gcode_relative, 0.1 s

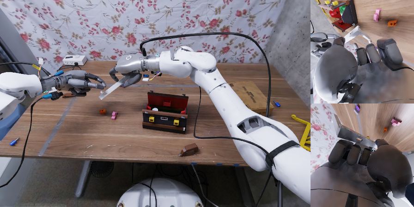R 554 177 198, 23 39 -89, -49 -75 -45, 16, tips -37 -148 233, -38 -175 234, -13 -138 139, 5 -143 129, 24 -149 124. L 538 250 187, -15 -89 -44, 85 11 -51, 34, tips -57 146 225, -56 188 225, -25 148 130, -6 153 123, 13 163 111. Camera 39 18 617, 69 2 -73, 1 -100 -1

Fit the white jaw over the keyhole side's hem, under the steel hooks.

T1 G91 G1 X-7.5 Y-7.8 Z0.1 A1.6 B-0.2 C-1.5 S0.0
T2 G91 G1 X1.8 Y3.8 Z1.6 A0.0 B0.0 C0.0 S36.9
